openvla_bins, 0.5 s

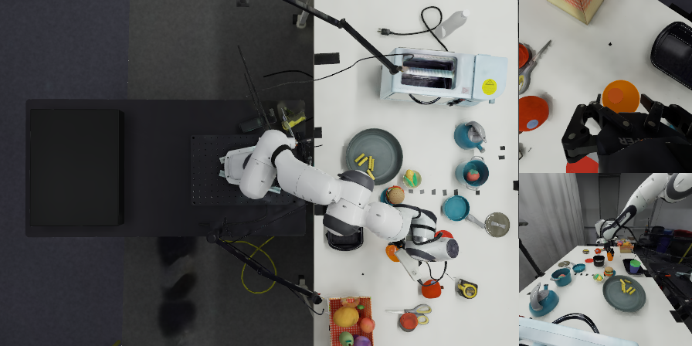R 580 338 1933, -32 20 93, -56 -83 -2, 88. Camera 1992, 2 -1 -100

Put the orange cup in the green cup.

128 128 128 128 128 128 255
